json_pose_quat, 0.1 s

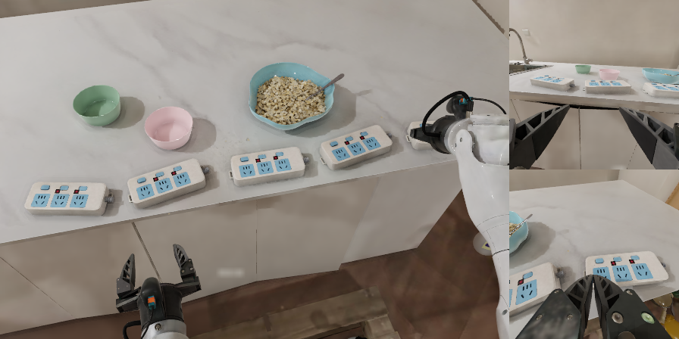R 591 -472 72, 69 -19 -69, -29 -96 -3, 0. L 459 185 47, 98 1 -18, 1 -100 3, 76. Camera 92 84 791, 56 -15 -81, -26 -96 0
{"right": {"position": [0.591, -0.472, 0.072], "rotation": [0.044, 0.909, -0.142, 0.389], "gripper": 0.000}, "left": {"position": [0.459, 0.185, 0.047], "rotation": [0.006, 0.767, 0.013, 0.641], "gripper": 0.076}}

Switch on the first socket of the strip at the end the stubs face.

{"right": {"position": [0.594, -0.482, 0.071], "rotation": [0.051, 0.912, -0.144, 0.381]}}
